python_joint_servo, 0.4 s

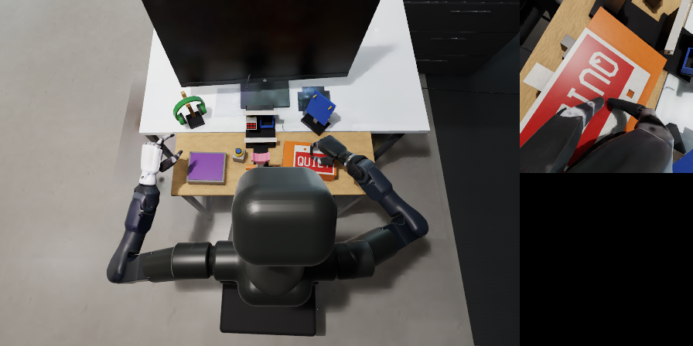R joints -24 -52 30 -16 -14 3 19, 400 -168 95, 5 52 -85, 87 39 29, 5, tips 15 102 167, 16 126 182, 0 92 117, -19 97 119, -36 103 117. L joints 5 55 3 -21 10 -5 18, 388 323 245, 67 -69 -28, 58 25 77, 56, tips -5 85 166, -4 155 177, 10 97 113, 24 100 112, 41 104 109. Camera -16 19 1138, 31 1 -95, 0 -100 -1
right.servo_j([-0.417, -0.903, 0.519, -0.287, -0.244, 0.059, 0.326])
right.gripper.move(0.005)
right.move_thumb(0.015, 0.102, 0.167)
right.move_index(0.016, 0.126, 0.182)
right.move_middle(0.000, 0.092, 0.117)
right.move_ring(-0.019, 0.097, 0.119)
right.move_little(-0.036, 0.103, 0.117)
left.servo_j([0.084, 0.956, 0.047, -0.374, 0.175, -0.095, 0.320])
left.gripper.move(0.056)
left.move_thumb(-0.005, 0.085, 0.166)
left.move_index(-0.004, 0.155, 0.177)
left.move_middle(0.010, 0.097, 0.113)
left.move_ring(0.024, 0.100, 0.112)
left.move_little(0.041, 0.104, 0.109)

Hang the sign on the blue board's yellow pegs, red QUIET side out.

right.servo_j([-0.356, -0.968, 0.494, -0.296, -0.217, 0.015, 0.313])
right.gripper.move(0.003)
right.move_thumb(0.015, 0.101, 0.168)
left.gripper.move(0.061)
